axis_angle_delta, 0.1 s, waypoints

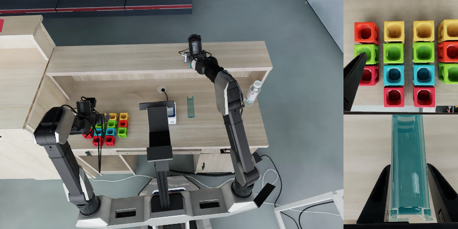R 606 -206 317, 84 -8 -53, -11 -99 -1, 40. L 391 316 158, 64 -6 -76, -10 -100 0, 105. Camera -190 -30 1108, 50 -3 -87, -10 -99 -2

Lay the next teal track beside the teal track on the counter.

right position: -0.2 0.0 1.4; rotation: 0.90 0.27 0.35 0.2; gripper: 2.8
left position: 0.0 0.0 0.1; rotation: 0.10 0.97 0.22 0.5; gripper: 10.6
